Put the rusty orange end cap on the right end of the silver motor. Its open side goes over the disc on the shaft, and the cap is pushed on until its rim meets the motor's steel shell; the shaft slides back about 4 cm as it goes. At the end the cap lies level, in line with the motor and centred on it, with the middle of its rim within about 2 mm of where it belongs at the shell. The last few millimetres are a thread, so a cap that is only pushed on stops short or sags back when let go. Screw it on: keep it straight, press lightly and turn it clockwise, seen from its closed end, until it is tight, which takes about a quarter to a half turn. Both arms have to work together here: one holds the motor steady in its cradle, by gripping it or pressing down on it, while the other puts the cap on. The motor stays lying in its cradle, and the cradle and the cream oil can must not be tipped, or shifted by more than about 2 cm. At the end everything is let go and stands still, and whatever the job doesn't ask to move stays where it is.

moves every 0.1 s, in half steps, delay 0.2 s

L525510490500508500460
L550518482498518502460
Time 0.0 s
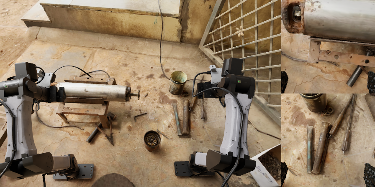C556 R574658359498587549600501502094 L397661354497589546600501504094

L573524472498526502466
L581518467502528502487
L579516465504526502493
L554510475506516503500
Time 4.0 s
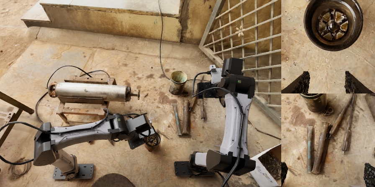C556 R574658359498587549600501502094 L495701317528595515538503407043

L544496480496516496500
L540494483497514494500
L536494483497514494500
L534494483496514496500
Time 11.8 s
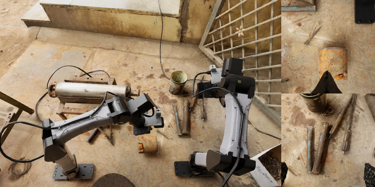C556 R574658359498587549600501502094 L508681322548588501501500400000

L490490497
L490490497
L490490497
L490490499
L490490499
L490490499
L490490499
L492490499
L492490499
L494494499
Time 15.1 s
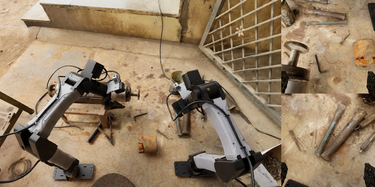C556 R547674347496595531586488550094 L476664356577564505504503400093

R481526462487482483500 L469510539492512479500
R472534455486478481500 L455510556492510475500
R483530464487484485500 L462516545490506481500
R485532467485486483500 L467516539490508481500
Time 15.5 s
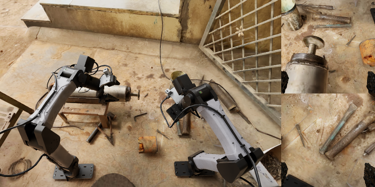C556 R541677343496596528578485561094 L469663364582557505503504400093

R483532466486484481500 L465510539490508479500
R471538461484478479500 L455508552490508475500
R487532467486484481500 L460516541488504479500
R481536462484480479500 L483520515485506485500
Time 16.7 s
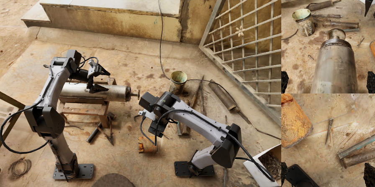C556 R520692331507599512545486588094 L457663377589545504501507400093

R467532465486470481500 L506522499484502497500
R459532466485466483500 L506522501484502497500
R464524471487470485500 L506522501484502497500
R462530471487468485500 L506522501484502497500
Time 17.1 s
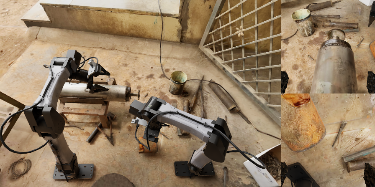C556 R515698326516599507531489594094 L457662377590544504501507400093

R468526473487470487500 L506522501482502496500
R464526473487470487500 L506522501482502496500
R476518478489478491500 L504520498484500497500
R482514480489480491500 L504514496488500495500
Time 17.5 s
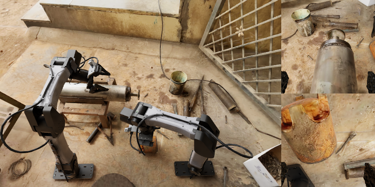C556 R508704323523597505516492598094 L457663378590544503500506400093

R484512481491482493500 L504510496490500495500
R484514479489482491500 L504512496490500495500
R486514479489482491500 L504512496490500497500
R490510481491484491500 L504512496490500497500
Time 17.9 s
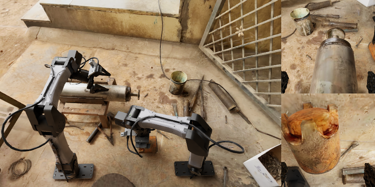C556 R504708321525597504507494600094 L457664378590544502500504400093

R490506481491486493500 L504512496490500497500
R492506481491486493500 L504512496490500497500
R492508481491488491500 L504512496490500497500
R494506481491488491500 L504512496490500497500
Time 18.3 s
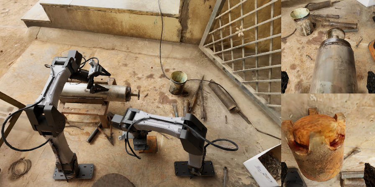C556 R502710320527596504501496600094 L457664378590544502500504400093

R497502484493492493500 L504512496490500497500
R503498486492494495500 L502510498492500497500
R505496486492496495500 L502508500494500499500
R505496486492496495500 L502508500494500499500
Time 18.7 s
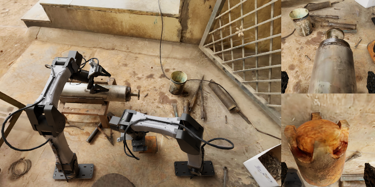C556 R500712319528596503498497600094 L458664377590543501500503400093

R505496486494496496500 L502510500494500499500
R505494488495496494500 L502510500494500499500
R507494489495496494500 L502510500494500499500
R507494489495496494500 L502510500494500499500
R507496487495496494500 L502510500494500499500
R507496487495496494500 L502510500494500499500
R507496487495496494500 L502508500
R507496487495496494500 L502506500
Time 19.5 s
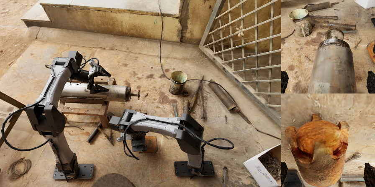C556 R500712319528596503498497600094 L458664377590543501500502400093

R507496487495496494500
R509496489495496494500
R511496491495498494500
R513496493495498494500
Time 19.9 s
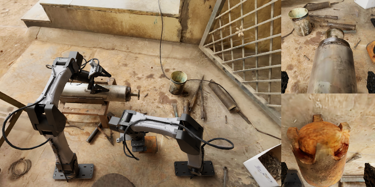C556 R500712319528596503497498600094 L458665378590543501500501400093

R513496493495500494500
R515512491497498492500
R517530487497498490500
R523544488497498484500
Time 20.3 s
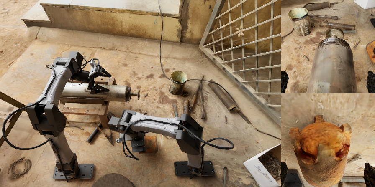C556 R499712318527596503496498600094 L458665377590543500500501400093

R529556490498498478500
R522544498499500484500
R520538502501500484500
R520532502503502486500
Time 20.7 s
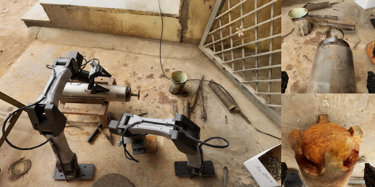C556 R501717316534594501494501600094 L458665377590543500500500400093

R522534502503502484500
R526534502504500482500
R522524504505500486500
R524522502505502486500
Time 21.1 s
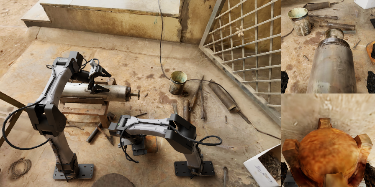C556 R502721316538593500494502600094 L458665377590543500500500400093

R524522502505502484500
R526524502503502484500
R528526502504502482500
R526520502505502484500
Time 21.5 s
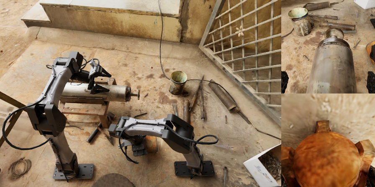C556 R502723316540592501494502600094 L458665377590543500500500400093

R524514502505502486500
R522510502505502488500
R522508502505500490500
R522506502505500490500
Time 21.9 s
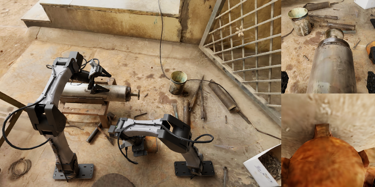C556 R503726316544590500494502600094 L458665377590543500500500400093

R522506502505500490500
R522506502505502490500
R522506502503502490500
R522506502503502490500
R522506502503500490500
R522506502503500490500
R522506502503500490500
R522506502503502490500
R522506502503502490500
R518506502503502492500
R518504502503502492500
R518504502503502492500
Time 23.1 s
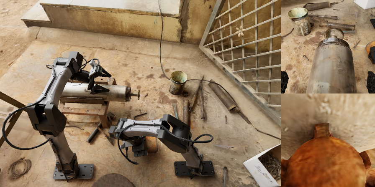C556 R504726316545589501494502600094 L458665377590543500500500400093

R516504501503502492500
R518504502503502492500
R518504502503502492500
R516504501503502494500
R516502501503502494500
R516502501503502494500
R516502501503502494500
R516502501503502494500
R516502501503502494500
R512502501503502494500
R508500501
R506498501
R506498501
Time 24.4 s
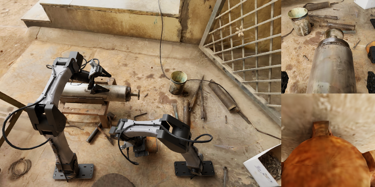C556 R505727316547588501495501600094 L458665377590543500500500400093

R506498501
R506498501
R506498501
R506498501
R506498501
R506498501
R504498498
R504498498
R504498498500500498460
R504498498500500498460
R504498496498500498460
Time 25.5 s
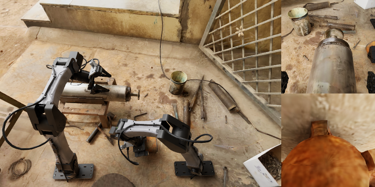C556 R505727317547588502495500600092 L458665377590543500500500400093

R504498496498500498460
R504498496498500498460
R508480499497498506490
R512460499497496512490
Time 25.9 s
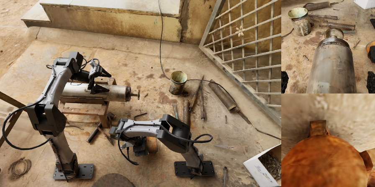C556 R505727317547588503495500600090 L458665377590543500500500400093

R504452502498496526490
R492442503497494538490
R477436506496496550490
R465432511497496558490
R453432514499494564490
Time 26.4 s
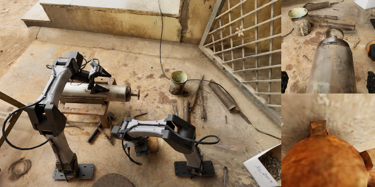C556 R506726317539592503494500600090 L458665377590543500500500400093

R446434515500492568490
R441440515500492570490
R432444516500492574490
R426446518501490578490
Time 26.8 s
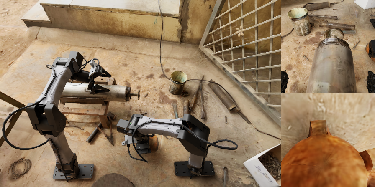C556 R503723318518598500494501600090 L458665377590543500500500400093

R418448523501490584490
R410452522502488591490
R402458524500488592490
R402464524500488596490
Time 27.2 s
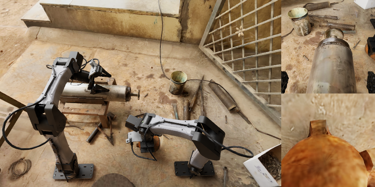C556 R504722318499600497494503600090 L458665377590543500500500400093

R404468524500486598490
R408472522501486602490
R414476523503484603490
R422480521503482601490
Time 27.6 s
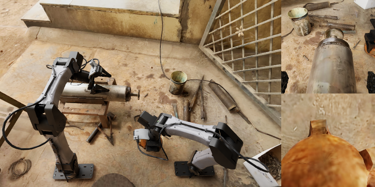C556 R507721319475597495496504600090 L458665377590543500500500400093

R434480522506482595490
R454486520511482585490
R474488520514484571490
R488492517515486556490
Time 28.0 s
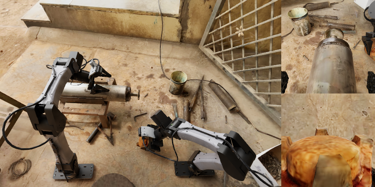C556 R502721319439579490495509599090 L458665377590543500500500400093

R496496518519490540490
R500502518520494530490
R504506518520496526490
R506510519518498522490
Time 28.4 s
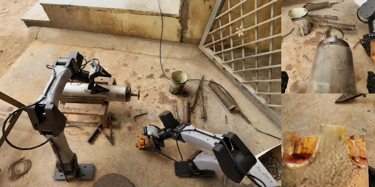C556 R501720319422560485490511599090 L458665377590543500500500400093

R508512519518500522490
R504514518521500514490
R500516518521498508490
R498518520522500500490
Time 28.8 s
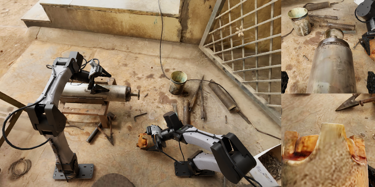C556 R502719319415550485489511599090 L458665377590543500500500400093

R498518520522500500490
R498520520522500500490
R498518520522500500490
R498520520522500498490
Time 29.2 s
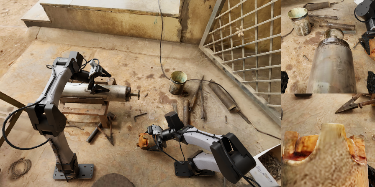C556 R503719319414548485489511599090 L458665377590543500500500400093

R498520520524500498490
R498520518524500498490
R498520520524500498490
R498520520522500498490
R498520520524500498490
R498518520524500498490
R508510503522500498490
R515500487524500498490
R529500490522500498490
R538498497516502497490
R546498506506502497490
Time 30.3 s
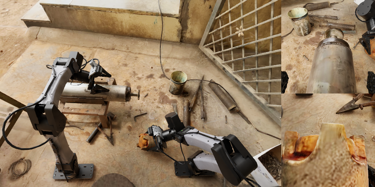C556 R503719318414549487487505599090 L458665377590543500500500400093

R550498506503502494490
R550500506505500488490
R549500508506500482490
R538500507507500485490
